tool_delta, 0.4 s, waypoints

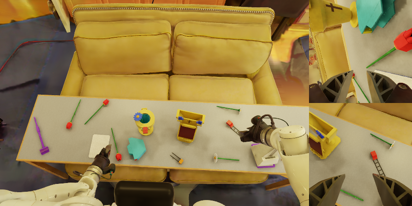R 408 980 359, -19 86 47, 93 0 37, 43. L -247 1147 333, 24 49 84, -22 87 -45, 24. Camera 1450, -1 89 46, 100 1 0

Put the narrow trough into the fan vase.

R499500501500500500501 L590530520515511545499
